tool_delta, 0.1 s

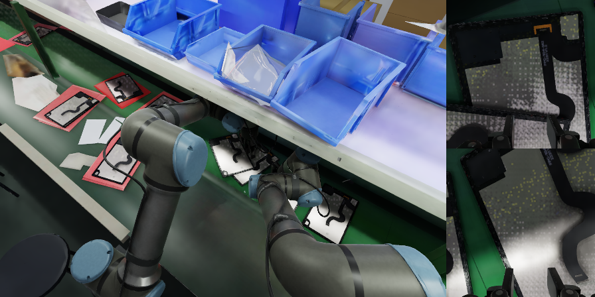R 226 942 557, -12 97 20, 50 24 -83, 37. L 125 943 718, 10 98 -17, 50 -20 -84, 36. Camera 975, 0 78 62, 100 0 0

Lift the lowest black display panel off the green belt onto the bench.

R492487505500501502499 L495483500500500502501
